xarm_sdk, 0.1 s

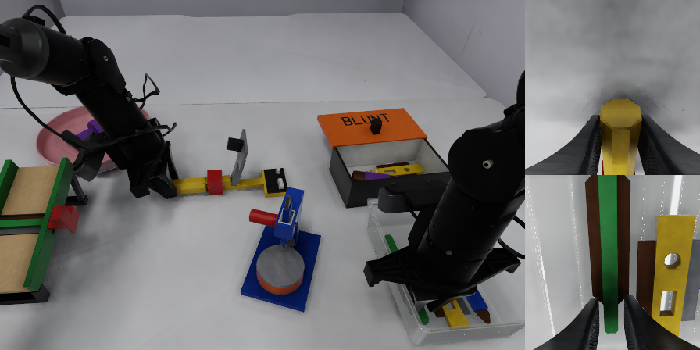R 207 -220 24, -2 0 -100, 6 -100 0, 17. L 428 117 19, 3 -31 -95, 100 6 1, 25. Camera -2 -16 427, 74 -4 -67, -5 -100 0
right.set_servo_cartesian([207.3, -220.3, 23.9, -179.7, 1.0, 3.4])
right.set_gripper_position(144)
left.set_servo_cartesian([428.4, 116.7, 19.4, 179.6, 18.3, 93.4])
left.set_gripper_position(213)

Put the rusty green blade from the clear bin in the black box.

right.set_servo_cartesian([210.9, -221.2, 15.9, -179.9, 0.2, 3.1])
right.set_gripper_position(143)
left.set_gripper_position(0)
